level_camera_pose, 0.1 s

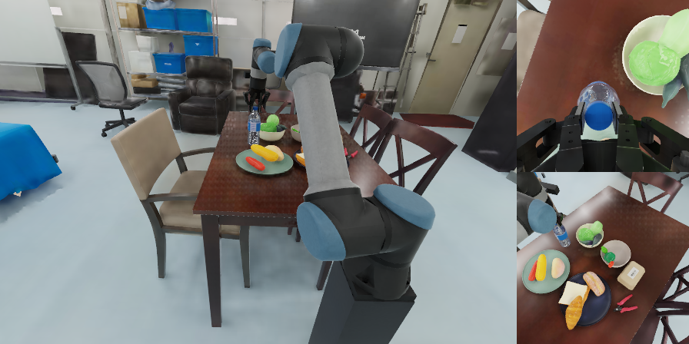R 0 300 1163, -6 99 15, 93 0 38, 30. Camera 502, 3 49 87, 100 -5 0
R500575541494599515593500538030

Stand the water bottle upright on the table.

R501564538494599516593500537000
